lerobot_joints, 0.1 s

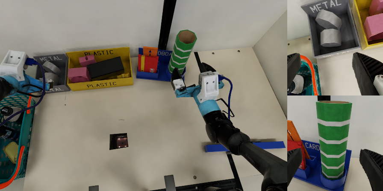R joints 0 89 -29 -8 -47 3, 439 -262 178, 98 9 -15, 10 -100 0, 90. L joints 1 99 -79 2 40 15, 469 308 151, 56 4 -83, -20 -96 -18, 76. Camera 114 -36 706, 41 -7 -91, -13 -99 2
{"right_j1.pos": 0.1, "right_j2.pos": 88.9, "right_j3.pos": -29.4, "right_j4.pos": -7.8, "right_j5.pos": -47.2, "right_j6.pos": 3.4, "right_grip.pos": 98, "left_j1.pos": 1.0, "left_j2.pos": 99.0, "left_j3.pos": -79.0, "left_j4.pos": 1.9, "left_j5.pos": 40.5, "left_j6.pos": 15.5, "left_grip.pos": 82}

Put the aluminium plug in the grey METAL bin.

{"right_j1.pos": 0.0, "right_j2.pos": 88.8, "right_j3.pos": -29.6, "right_j4.pos": -7.8, "right_j5.pos": -45.6, "right_j6.pos": 3.7, "right_grip.pos": 100, "left_j1.pos": 1.1, "left_j2.pos": 99.3, "left_j3.pos": -79.3, "left_j4.pos": 1.5, "left_j5.pos": 41.4, "left_j6.pos": 16.0, "left_grip.pos": 84}
